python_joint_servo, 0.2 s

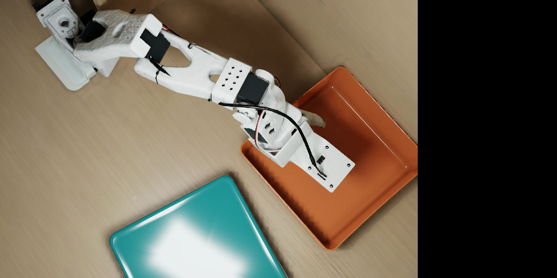R joints -23 46 -49 63 74, 316 138 58, 49 17 -86, 12 -98 -13, 53. Camera 354 -59 806, -17 14 -98, 64 76 0
arm.servo_j([-0.398, 0.800, -0.855, 1.096, 1.297])
arm.gripper.move(0.053)

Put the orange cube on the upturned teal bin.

arm.servo_j([-0.394, 0.872, -0.834, 1.002, 1.311])
arm.gripper.move(0.051)
